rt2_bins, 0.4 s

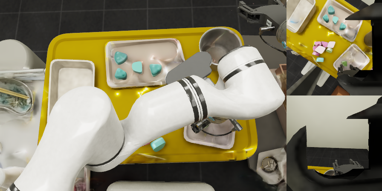R 521 -225 179, 81 13 -58, 15 -99 -2, 62. L 275 -113 47, -1 0 -100, 58 -81 0, 40. Camera 164 4 700, 27 6 -96, 0 -100 -6

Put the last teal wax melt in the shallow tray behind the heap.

0 128 128 128 128 128 128 0 123 172 131 102 175 117 92
